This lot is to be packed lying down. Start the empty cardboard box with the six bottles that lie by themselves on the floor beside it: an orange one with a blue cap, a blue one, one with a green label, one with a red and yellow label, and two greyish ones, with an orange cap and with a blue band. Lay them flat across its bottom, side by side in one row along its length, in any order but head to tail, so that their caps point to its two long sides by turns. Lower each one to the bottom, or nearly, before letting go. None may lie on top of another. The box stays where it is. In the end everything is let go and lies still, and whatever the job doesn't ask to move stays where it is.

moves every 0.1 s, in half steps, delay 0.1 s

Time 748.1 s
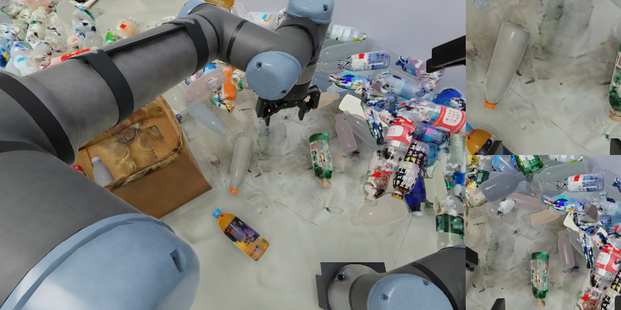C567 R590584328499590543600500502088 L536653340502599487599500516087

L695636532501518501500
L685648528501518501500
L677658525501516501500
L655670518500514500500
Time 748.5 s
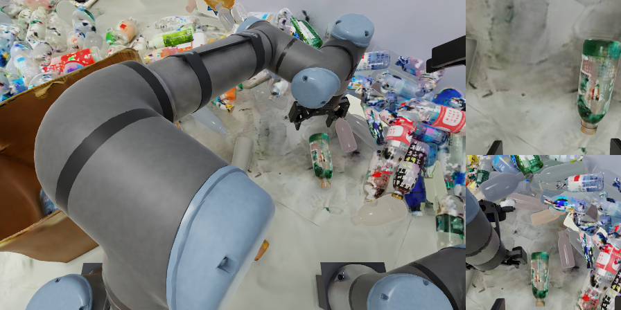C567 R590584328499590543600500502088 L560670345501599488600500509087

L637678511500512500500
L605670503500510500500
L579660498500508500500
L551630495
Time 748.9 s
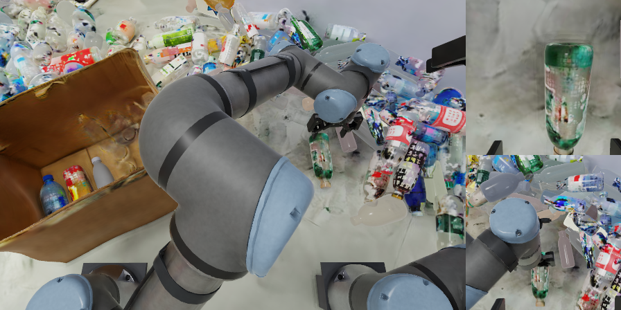C567 R590584328499590543600500502088 L576690346500599488600500503087

L531604492
L517568494
L510542496
L506522497
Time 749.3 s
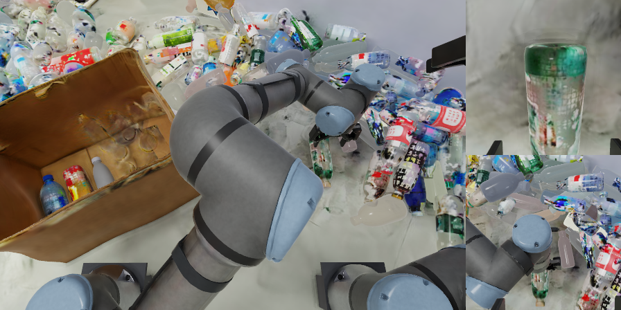C567 R590584328499590543600500502088 L581704346500599487600500502087

L504510499
L504504499
hold
hold
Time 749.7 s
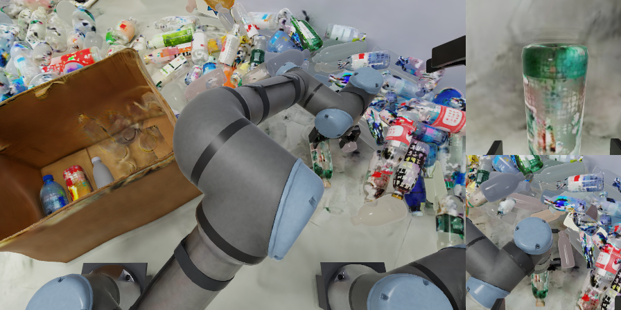C567 R590584328499590543600500502088 L581706346500599487600500502087

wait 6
L499508499
L499516496
L499536493
L500552489
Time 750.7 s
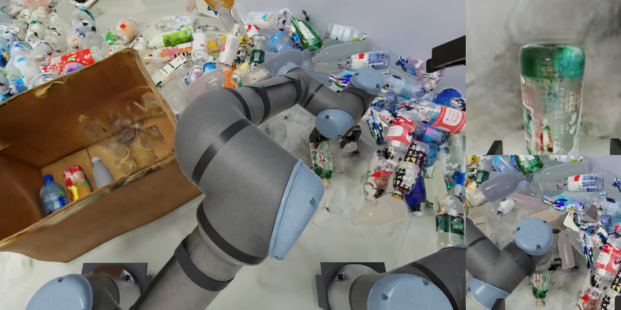C567 R590584328499590543600500502088 L582706346500599488600500502087

L500570486
L500582483500498500500
L499584484
L500582486
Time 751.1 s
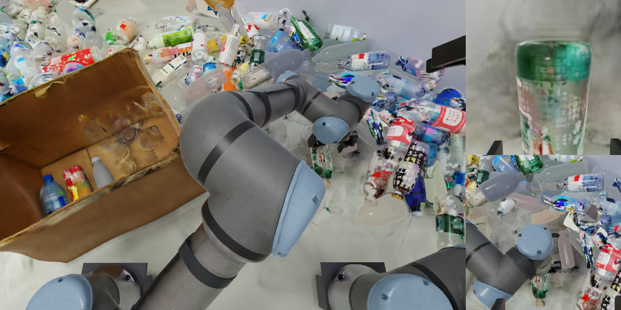C567 R590584328499590543600500502088 L582714344500599488600500502087

L499574487
L499564490
L499552493
L499540493
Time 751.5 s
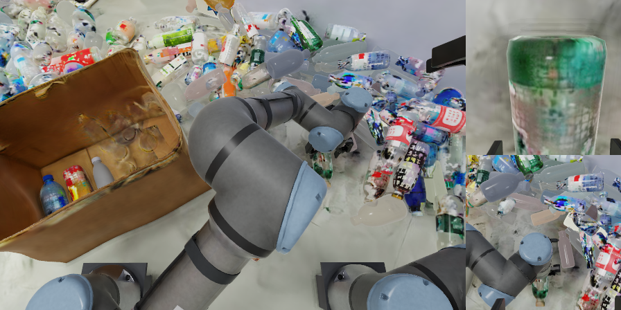C567 R590584328499590543600500502088 L582722343500599488600500502087

L499526496500500500460
L500512497500500500460
L499506499500500500460
hold
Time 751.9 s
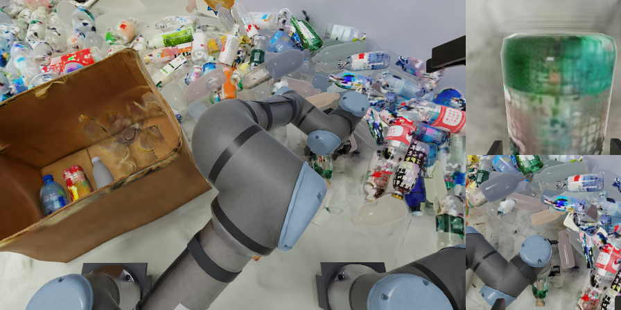C567 R590584328499590543600500502088 L582726342500599488600500502082

L499502499500500500460
L499502499500500500460
L497502497500500500460
L497502497500500500460
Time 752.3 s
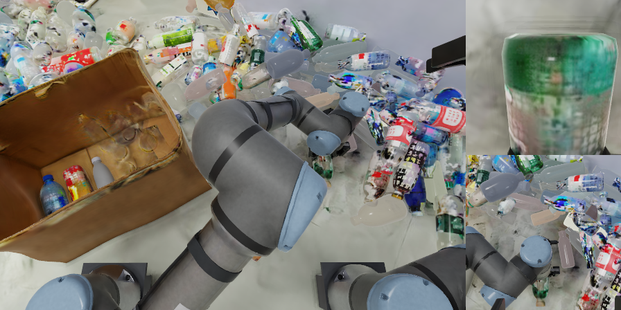C567 R590584328499590543600500502088 L582726342501599488600500502059

L497502497500500500460
hold
L497486497
L497470497
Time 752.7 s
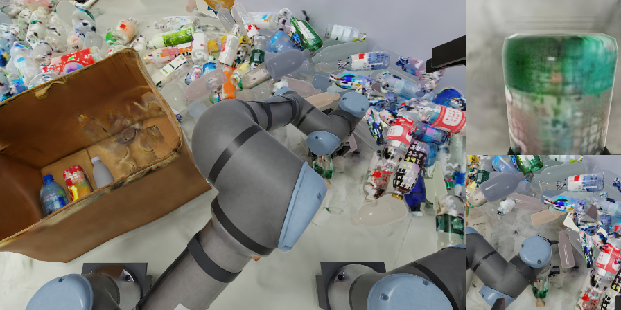C567 R590584328499590543600500502088 L582726342501599488600499502059

L493436499
L492404500
L467366501501496499490
L445336501501492499490
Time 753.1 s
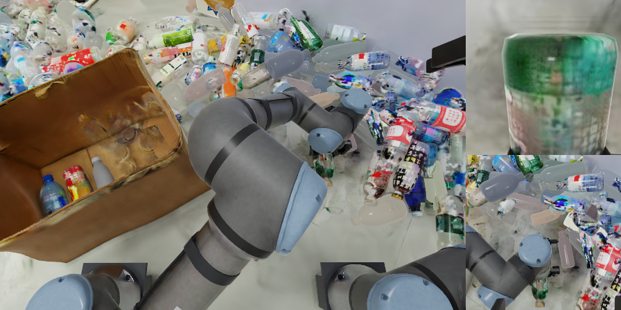C567 R590584328499590543600500502088 L582720342501599488600500502059

L407322502504486496490
L378314502506482494490
L354318501506480492490
L339322502507478490490
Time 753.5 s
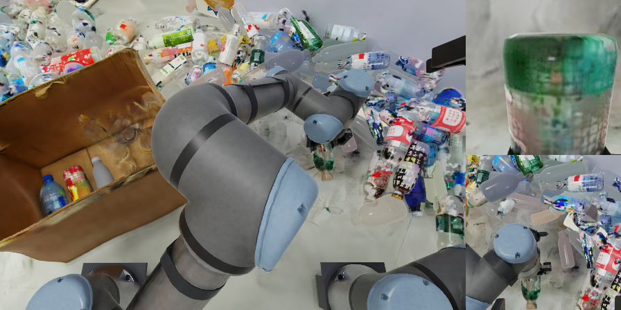C567 R590584328499590543600500502088 L572700342502599489600498507059

L329328501507476490490
L323334501506476489490
L318338501506474489490
L315340501506474489490
